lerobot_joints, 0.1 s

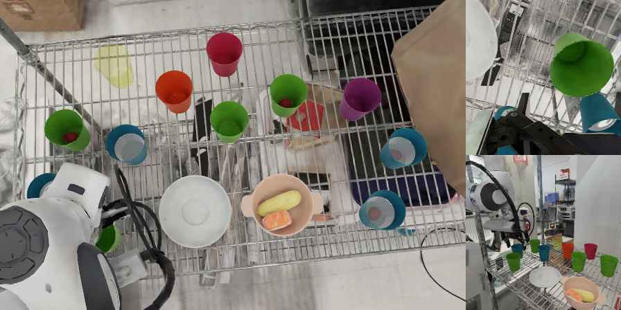R joints 21 36 -1 -112 3 158 -3, 623 228 115, 17 8 -98, -36 93 2, 89. Camera 531 -2 855, 25 -2 -97, -8 -100 0
{"j1.pos": 20.9, "j2.pos": 35.7, "j3.pos": -0.9, "j4.pos": -111.9, "j5.pos": 3.0, "j6.pos": 158.3, "j7.pos": -3.4, "grip.pos": 100}

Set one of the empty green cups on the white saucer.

{"j1.pos": 23.3, "j2.pos": 33.2, "j3.pos": -2.3, "j4.pos": -115.5, "j5.pos": 1.8, "j6.pos": 159.8, "j7.pos": -1.0, "grip.pos": 100}
